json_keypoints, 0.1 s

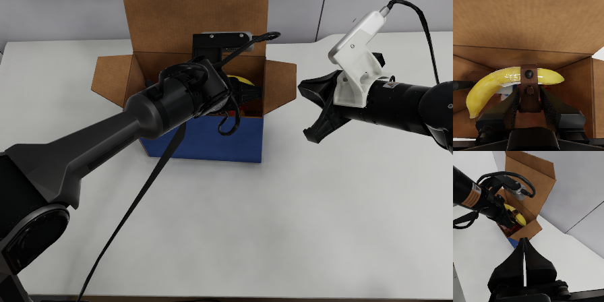R 338 -111 277, 53 63 -58, 76 -64 0, 0. L 387 39 178, 46 -1 -89, 1 -100 2, 39. Camera -11 -21 851, 40 5 -92, 1 -100 -5
{"right": {"points": [275.0, -186.0, 345.9, 330.4, -104.4, 276.8, 345.6, -117.3, 276.7]}, "left": {"points": [332.2, 40.6, 284.4, 387.5, 9.7, 178.2, 386.9, 68.7, 177.2]}}

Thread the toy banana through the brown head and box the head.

{"right": {"points": [274.4, -185.2, 345.1, 329.0, -102.6, 276.6, 344.5, -115.3, 276.5]}, "left": {"points": [330.2, 39.3, 288.6, 385.5, 6.5, 182.2, 384.9, 71.3, 181.6]}}
